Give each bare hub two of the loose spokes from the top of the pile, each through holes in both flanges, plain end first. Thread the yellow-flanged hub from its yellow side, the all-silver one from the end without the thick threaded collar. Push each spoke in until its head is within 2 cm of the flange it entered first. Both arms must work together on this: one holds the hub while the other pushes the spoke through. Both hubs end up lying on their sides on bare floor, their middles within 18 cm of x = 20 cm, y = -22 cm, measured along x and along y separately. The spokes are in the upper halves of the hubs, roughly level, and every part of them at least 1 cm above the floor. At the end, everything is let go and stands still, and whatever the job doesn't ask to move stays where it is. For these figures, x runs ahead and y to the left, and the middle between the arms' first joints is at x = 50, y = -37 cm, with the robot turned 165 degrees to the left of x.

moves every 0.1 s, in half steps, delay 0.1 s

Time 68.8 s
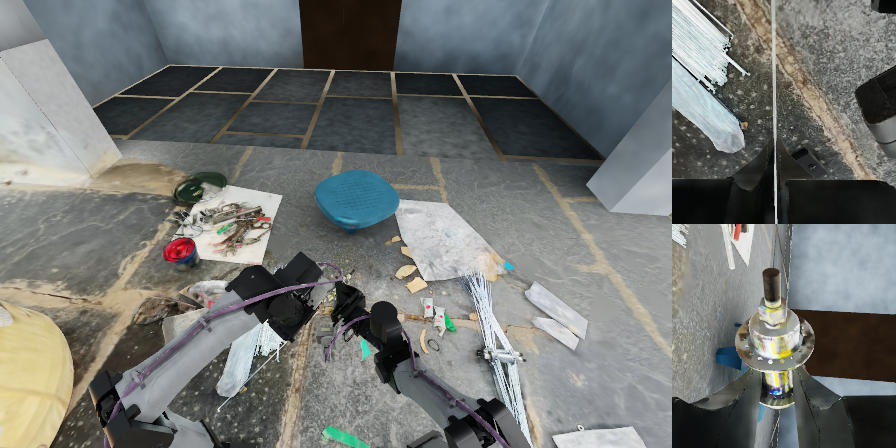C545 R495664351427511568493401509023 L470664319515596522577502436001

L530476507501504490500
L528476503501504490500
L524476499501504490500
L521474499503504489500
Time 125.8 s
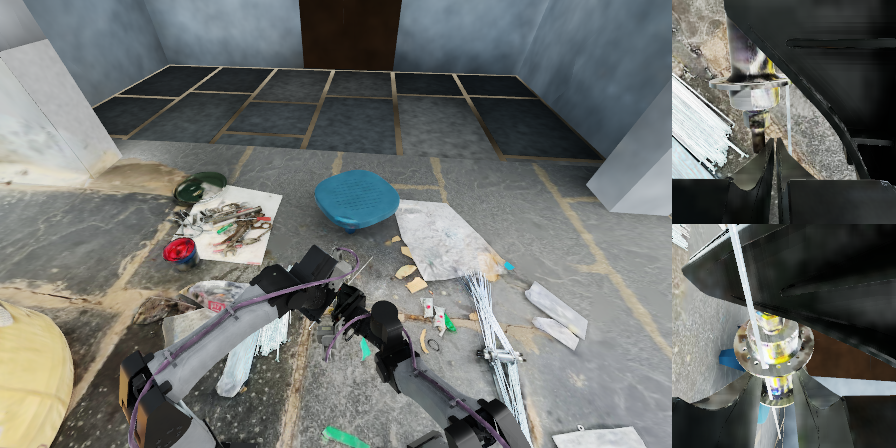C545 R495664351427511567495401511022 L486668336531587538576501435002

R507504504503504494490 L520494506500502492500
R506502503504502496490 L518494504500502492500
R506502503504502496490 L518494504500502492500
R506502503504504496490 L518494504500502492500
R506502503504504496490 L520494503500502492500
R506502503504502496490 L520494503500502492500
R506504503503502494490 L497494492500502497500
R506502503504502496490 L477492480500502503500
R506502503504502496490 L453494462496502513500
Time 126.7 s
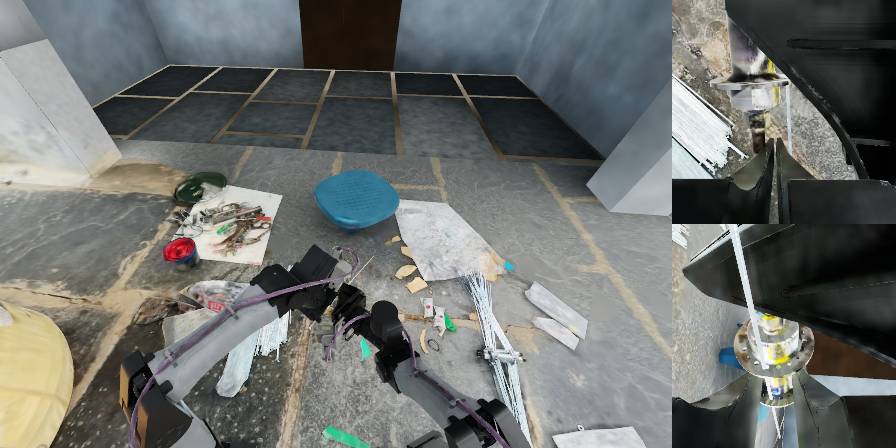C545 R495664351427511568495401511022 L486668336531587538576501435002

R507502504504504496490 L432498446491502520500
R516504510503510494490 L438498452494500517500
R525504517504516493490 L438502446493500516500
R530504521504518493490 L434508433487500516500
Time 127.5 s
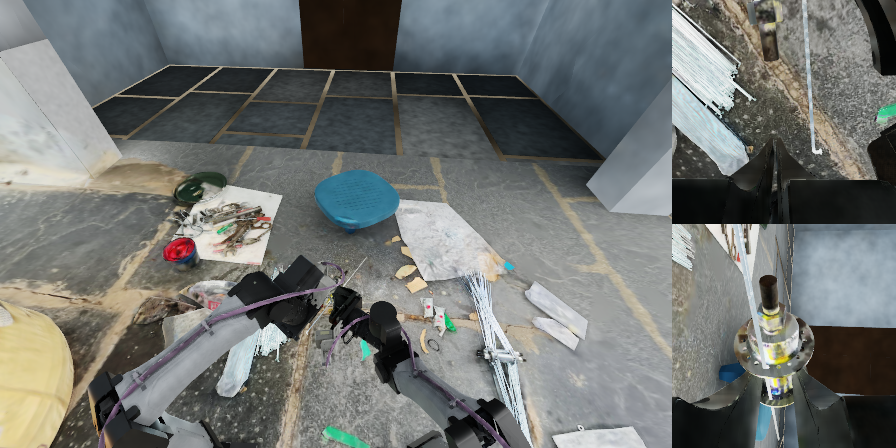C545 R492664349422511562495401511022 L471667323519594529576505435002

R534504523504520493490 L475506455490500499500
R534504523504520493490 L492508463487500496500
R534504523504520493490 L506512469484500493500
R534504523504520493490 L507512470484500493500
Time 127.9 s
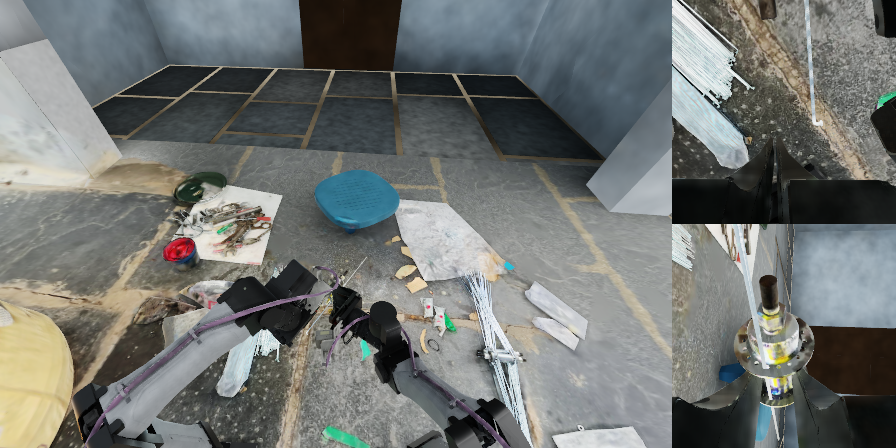C545 R492664349422511562495401511022 L469666319520594528575504434002

R534504523504520493490 L509512477484498496500
R531504523504520493490 L509512483486498497500
R527504518504516496490 L510512490489498497500
R523502514503514497490 L513506496492500497500
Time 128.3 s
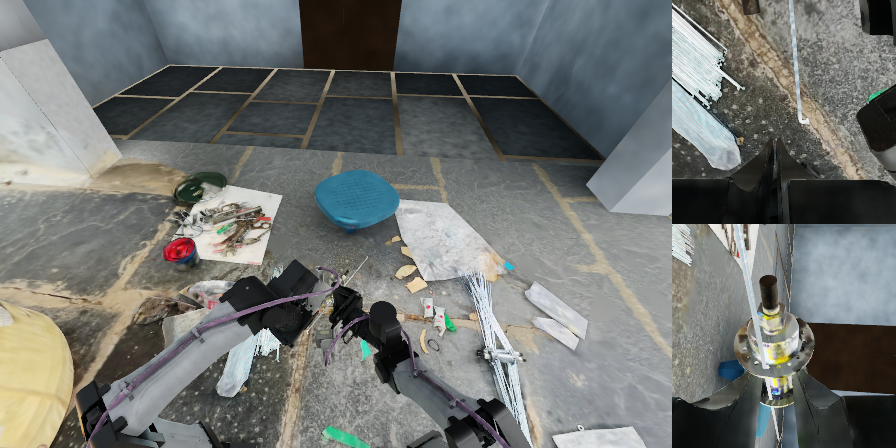C545 R493664349423511563494401510022 L471667318522594525575500434002

R518504513503512497490 L513500496493500496500
R518504513503510497490 L510498493493500496500
R517504511503510497490 L506498492494500497500
R517504511503510497490 L504498490494500497500
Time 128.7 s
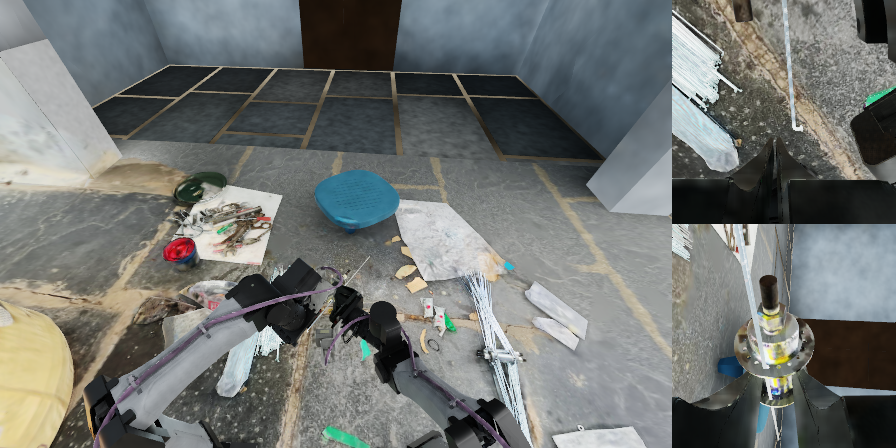C545 R493664350424511564494401510022 L472668319522595524575499434002

R517504511503510497490 L504500490494500497500
R517504511503510497490 L503500489494498497500
R516504510500510497490 L503500489494500497500
R516504510501510499490 L503500489494498497500
R516502510503508497490 L503500489494500497500
R516504510501508499490 L503500489494498497500
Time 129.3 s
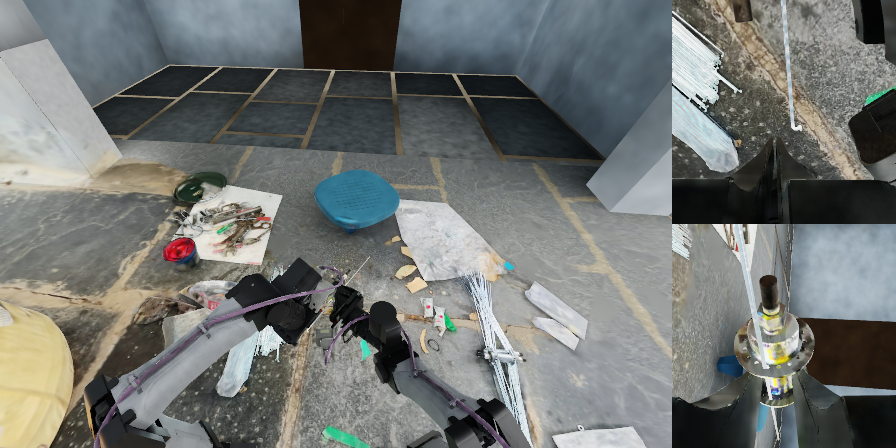C545 R493664350425511565494401510022 L472668319522595524575499434002

R516502510501508499490 L503500489494498497500
R516504510501510499490 L503500489494500497500
R517504511503510497490 L501500490494500497500
R517504511503510497490 L501500490494500497500
R516504510501508499490 L503500489494500497500
R516504510501508499490 L503500489494500497500
R516504510501508499490 L503500489494500497500
R516504510503510497490 L503500489494500497500
R517504511503510497490 L503500489494500497500
R517504511501510499490 L503500489494500497500
R516504510501508499490 L501500490
R516504510501508499490 L500500492
R516504510503508497490 L500500494
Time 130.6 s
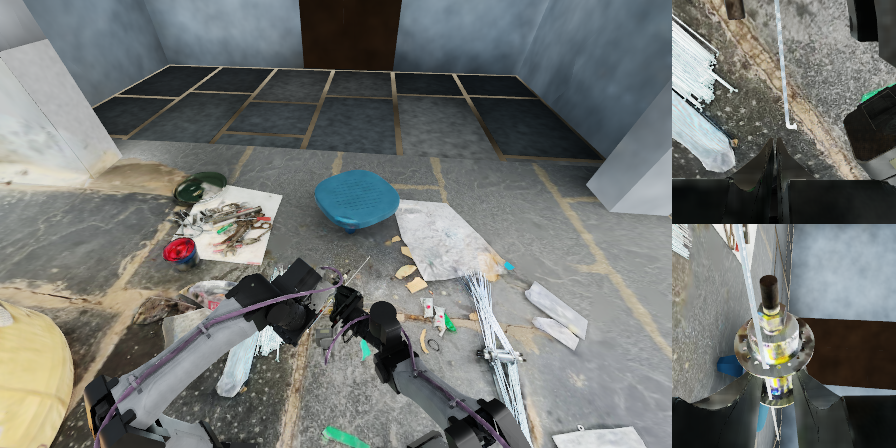C545 R493664350425511565494401510022 L472668318523595522575497434002

R516504510503510497490
R516504510501510499490
R516504510501510499490
R516504510501512499490 L499502504
R516504510501514499490 L500502508503500503500
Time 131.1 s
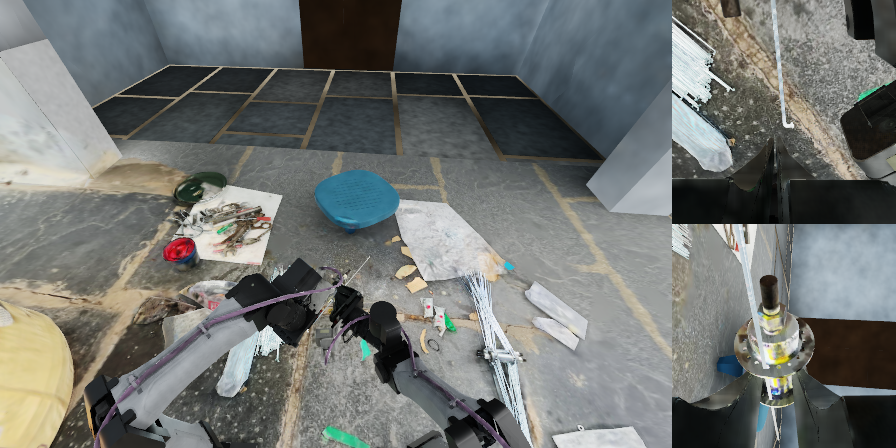C545 R493664350425511565494401510022 L473668318524595521575496434002

R517504511501518499490 L503504511
R516504510501518499490 L504504516504502504500
R513504510501518499490 L504504518504502504500
R513504507500518500490 L504504521506502506500
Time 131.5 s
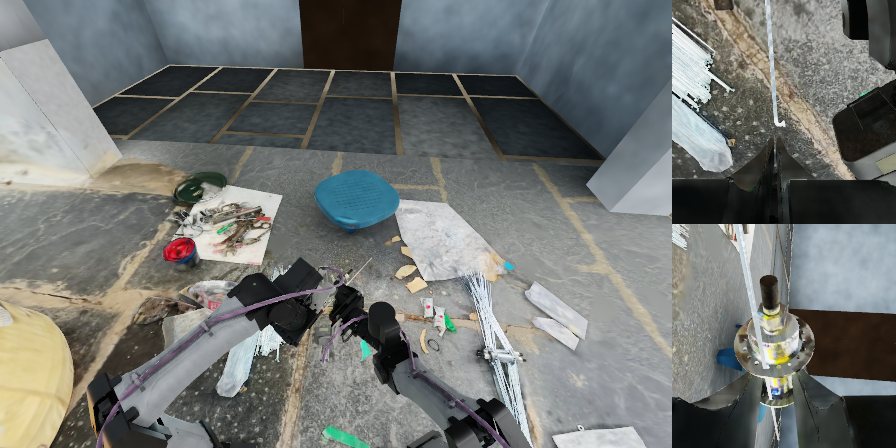C545 R494664351428512568493401510022 L473668318523595521575496434002

R513504507500516500490 L501502518506502506500
R513504507500514500490 L499502516507502504500
R514504506500512500490 L499500513506502503500
R513504504500510500490 L497500511506502503500
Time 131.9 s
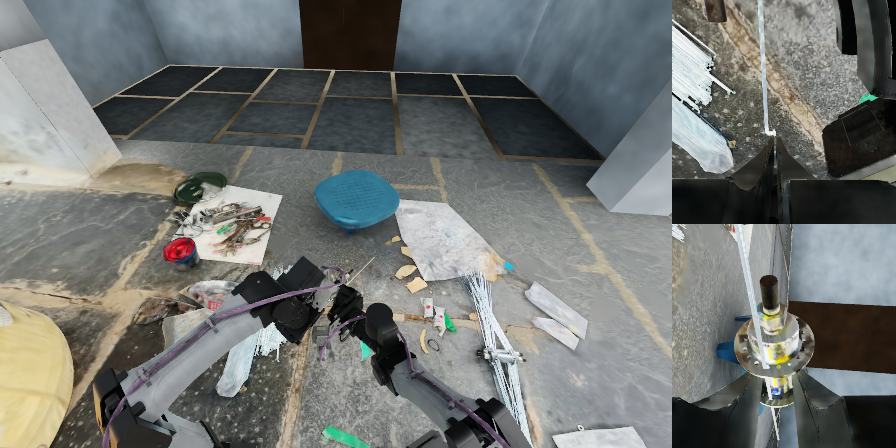C545 R494664351430512571493401510022 L474669319522595521576496435002

R510504504500508500490 L497500511506502503500
R510504504499508501490 L497500511506502503500
R510502504500508500490 L497500511506502503500
R510504504500508500490 L497500511506502503500
R508502503500506500490 L499500510506502503500
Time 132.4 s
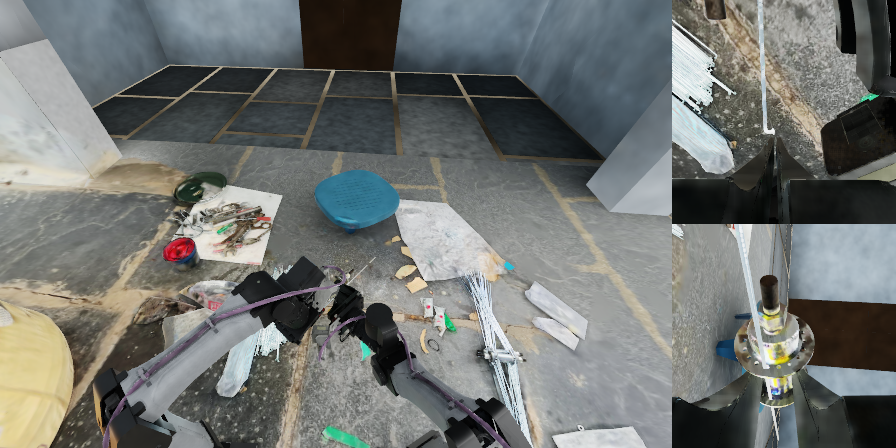C545 R495664352431512571493401510022 L474669320522595521575497434002

R508504503500506500490 L499500507
R508504503500506500490 L499500504
R508504503500506500490
R508502503500508500490
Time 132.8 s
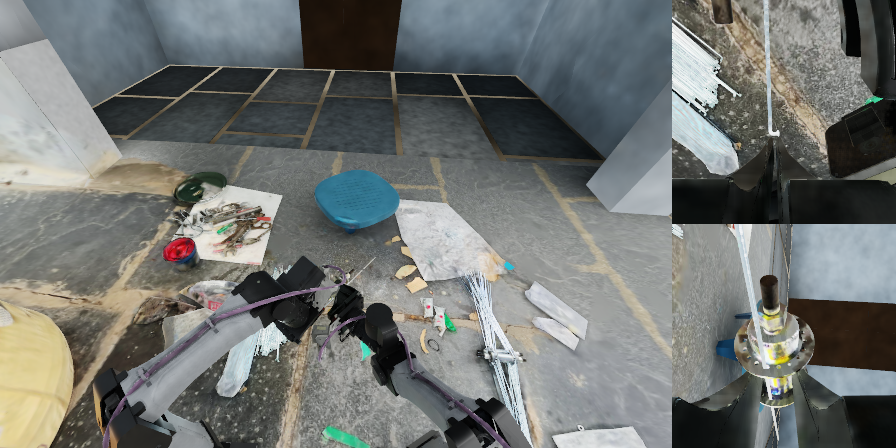C545 R495664352431512572493401510022 L473669321522595523575499434002

R510504504500508500490
R510504504500506500490
R510504504500506500490
R508504503499506501490
R510504504500508500490
R510504504500508500490
R510504504500508500490
R510504504500506500490
R510504504500506500490
R510502504500506500490
R510504504500508500490
R510504504500508500490
R510504504500508500490 L507498504500496497500
R510504504500506500490 L514498511501492496500
R510504504500506500490 L520498517501492493500
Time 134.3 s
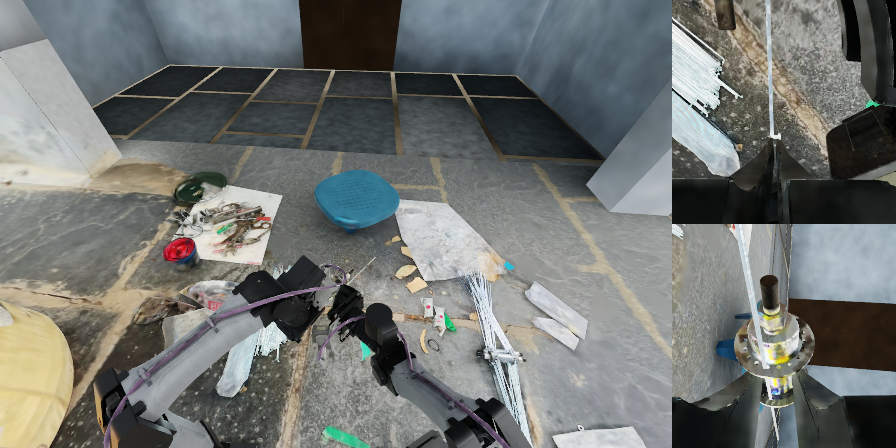C545 R495664352431512572493401510022 L474669322522595524575499434002

R510504504500506500490 L521498518501494493500
R510504504500508500490 L521498516501496493500
R510504504500508500490 L518498513500496494500
R508504503499506501490 L516498510500496494500
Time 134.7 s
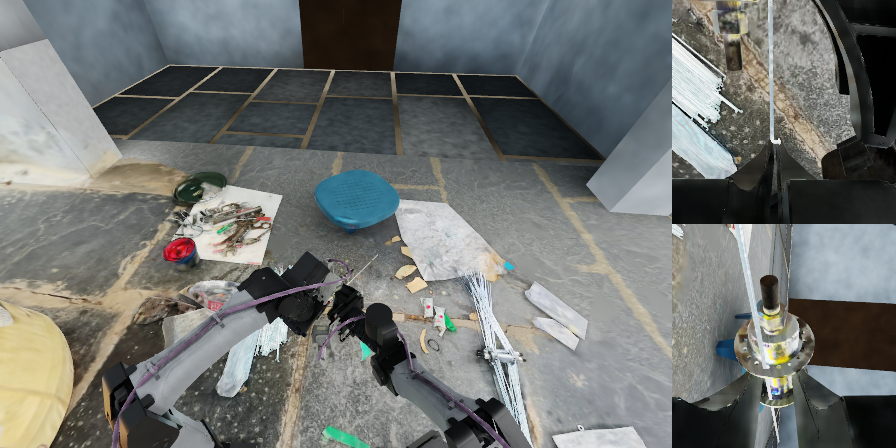C545 R495664352431512572493401510022 L477668325524593527576499435002

R508504503 L513498504
R507504501 L511498503
R507504501 L513498504500498494500
R507504501 L514500509500498494500
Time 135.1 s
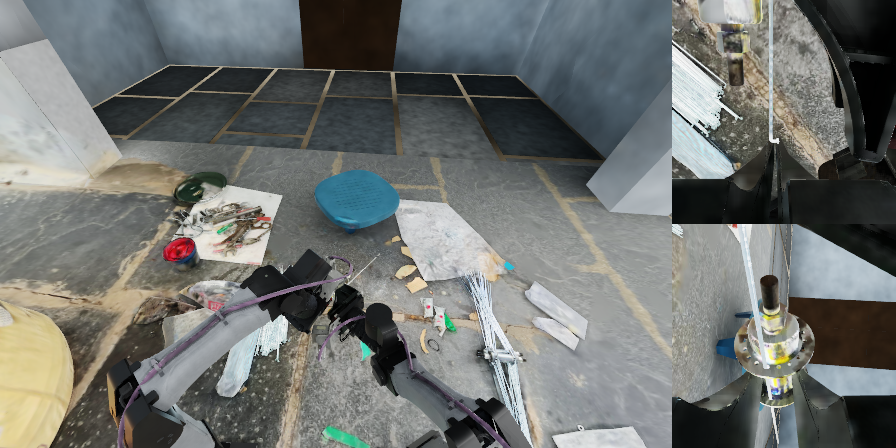C545 R495664352432512572493401510022 L479668327526593528576498435002

R507502501 L514500506
R507504501 L510502501
R507504501 L506500500
R507504501 L503500497
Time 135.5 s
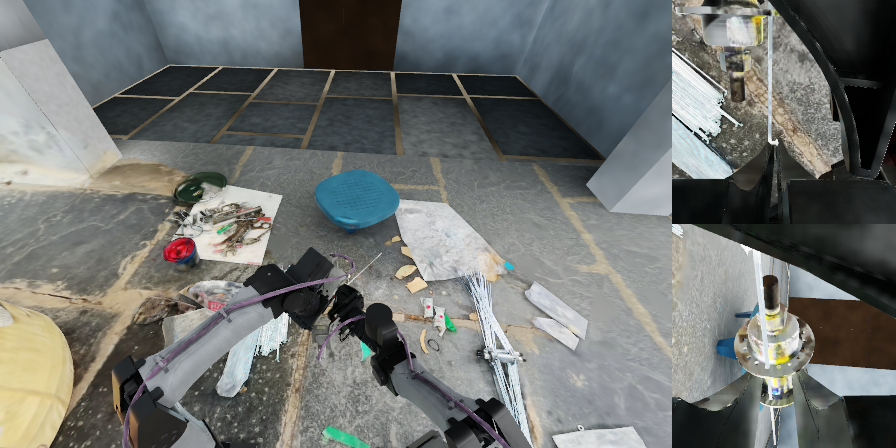C545 R495664352432512572493401510022 L481668328526592529576498435002

R507504501 L503500497
R507504501 L504500496
R507504501 L504500496
R506506500 L504500496
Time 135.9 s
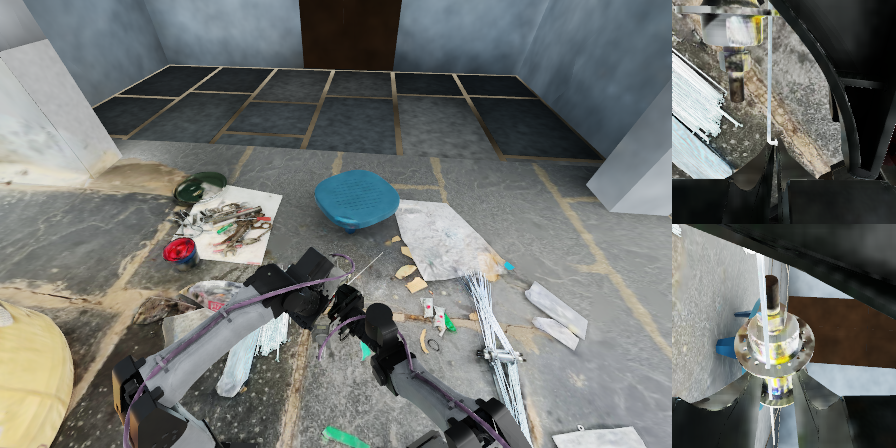C545 R495663352432511572494401510022 L481668329527592529576498435002

R504506499 L501500496
R503506500 L501502496
R503506500 L501502496
R503506500 L501502496
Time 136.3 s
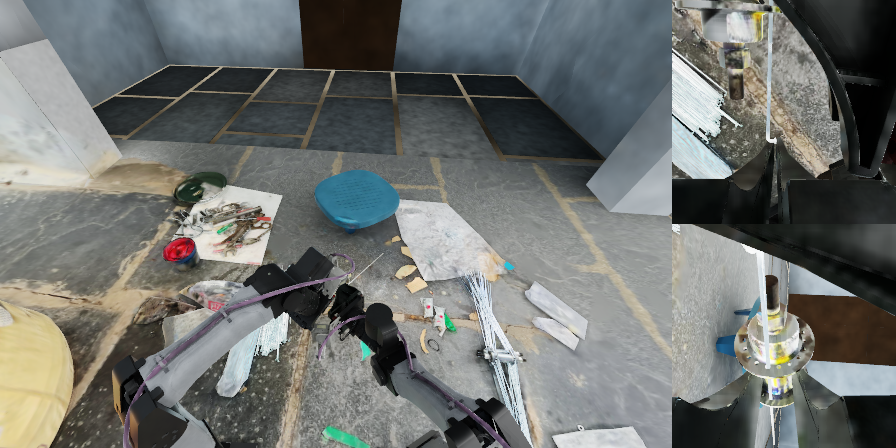C545 R495663352433511573494401510022 L481668329527592529576498435002

R501506499 L501502496
R501506499 L501502496
R503506500 L501502496
R501506499 L501502496
R501506499
R501506499
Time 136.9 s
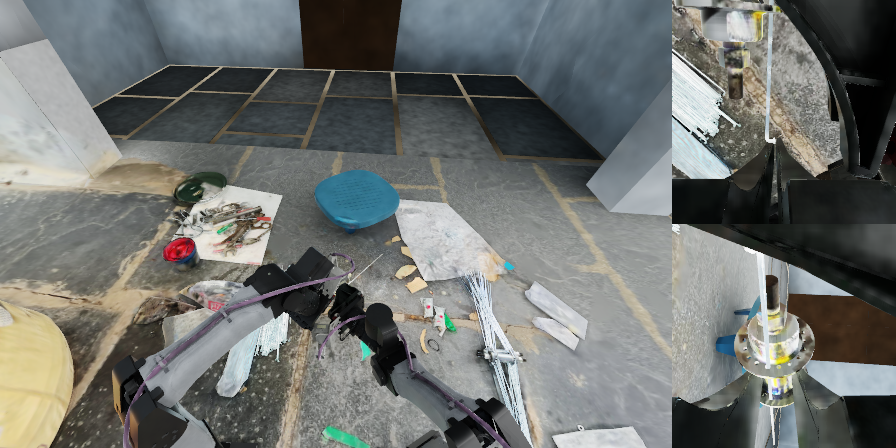C545 R495663352433511573494401510022 L481668328527592529577498436002

R501506499
R501506499
R501506499
R501506499
R501506499
R501506499
R501506499
R501506499
R501506499 L500500506504504501500
R501506499 L501500513508506503500
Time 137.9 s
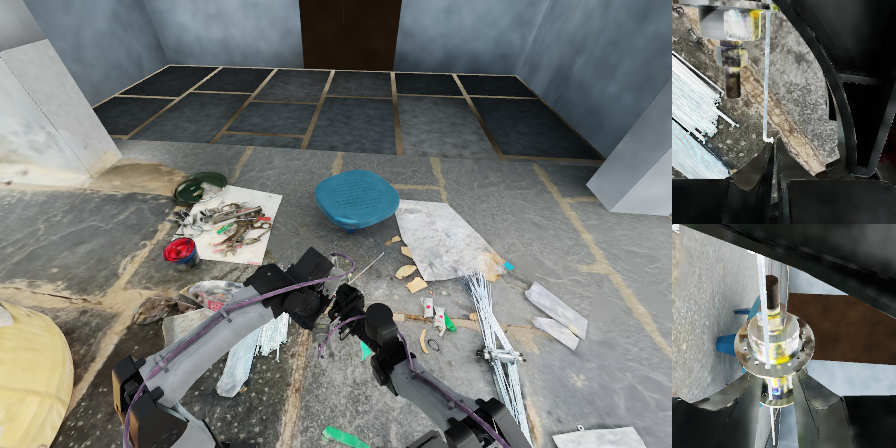C545 R495663352433511573494401510022 L481668328527592529577497436002

R501506499 L508500520508506500500
R501506499 L511500523508504500500
L513502521507504499500
L508504517506502500500
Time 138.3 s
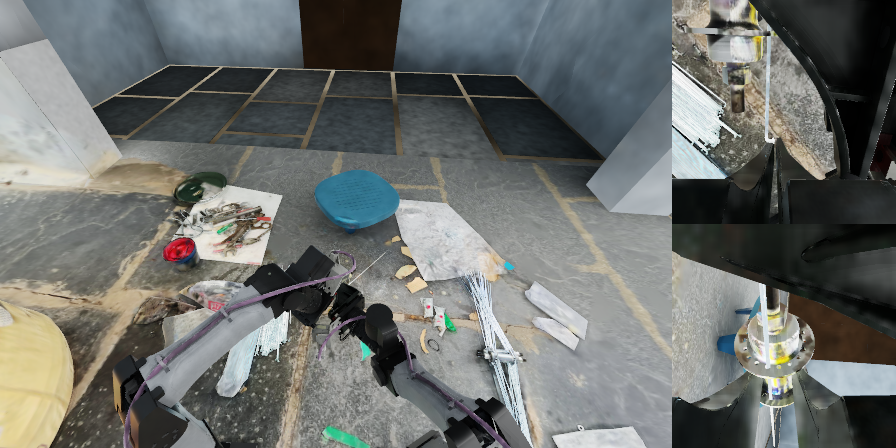C545 R496664352433511573494401510022 L483667331530590532576497435002

L507502516
L508502514506502500500
L513502518506502500500
L513500518507502499500
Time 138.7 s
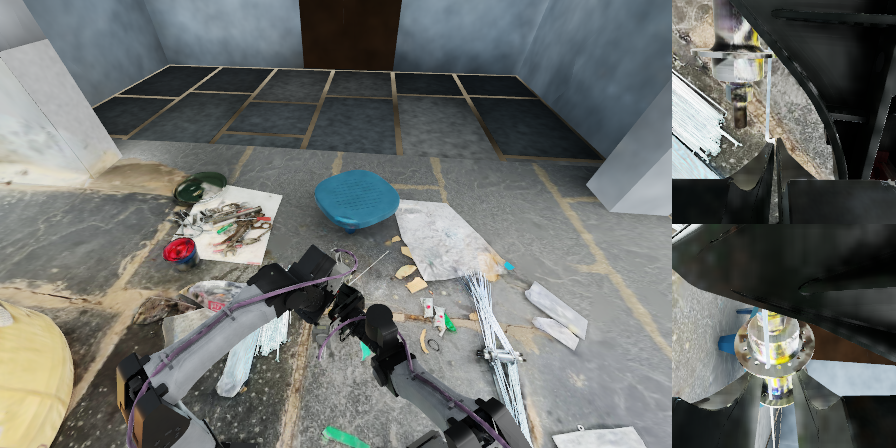C545 R496664352433512573494401510022 L485667333532589534576498435002

L510502518
L507500516504502499500
L504500510
L504496507
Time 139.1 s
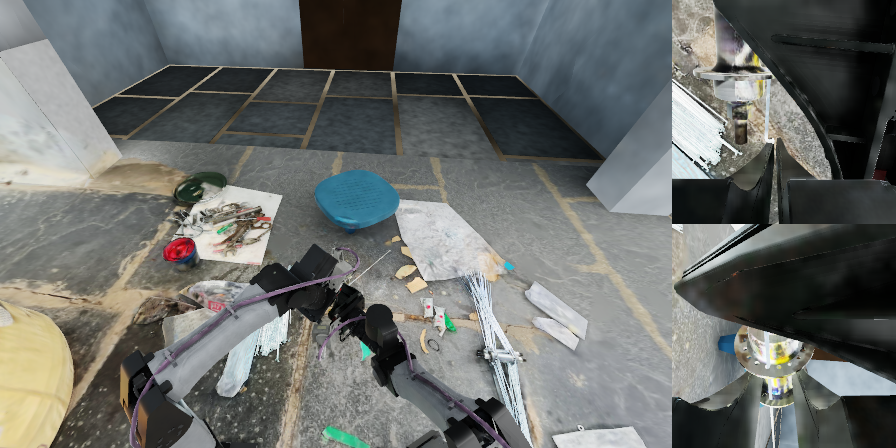C545 R496664352433512573494401510022 L487668335533588535576498435002

L501498504
L501498504
L501498504
hold
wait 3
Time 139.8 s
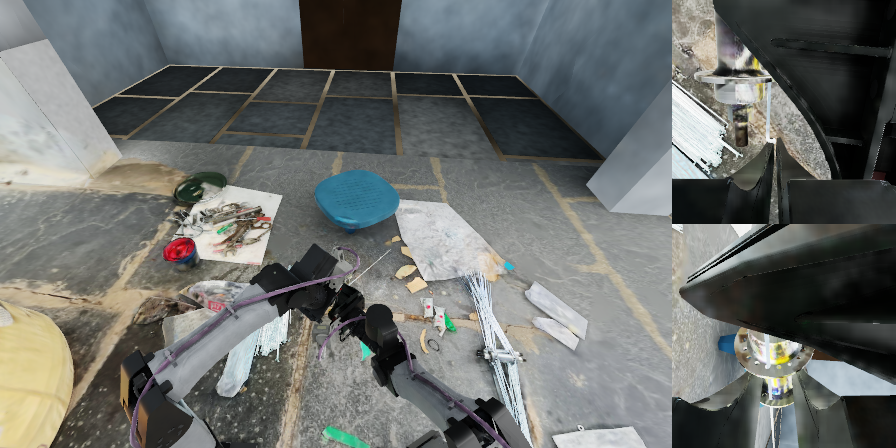C545 R496664352433512573494401510022 L487668335533587535575498434002

L501498501
L501496501
L501496501
L501496501
L501494501
L501496501
L500496503
L500496503
L501496501
L501496501
L501494501
L501496501
L501494501
L501496501
L501496501
L501496501
L508494511507498496500
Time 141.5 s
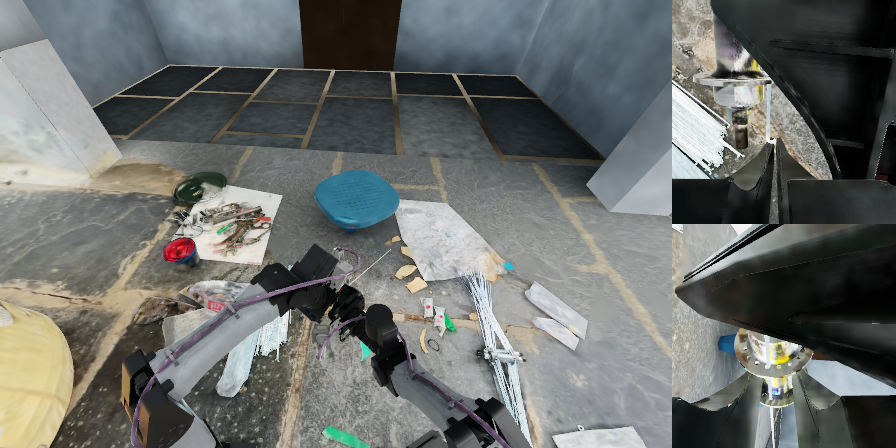C545 R496664352433512573494401510022 L487668335533588535575498433002

L515494518510498493500
L511498514507498496500
L504504510506498497496
L504506510504498496500
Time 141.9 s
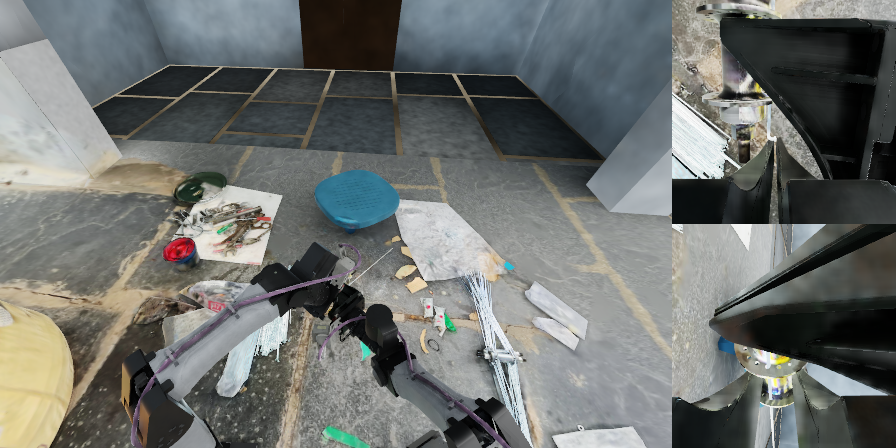C545 R496664352433512573494401510022 L489666338537584539575498433001

L504510510506498497500
L499516501
L496520501503498500500
L497520503503498500500
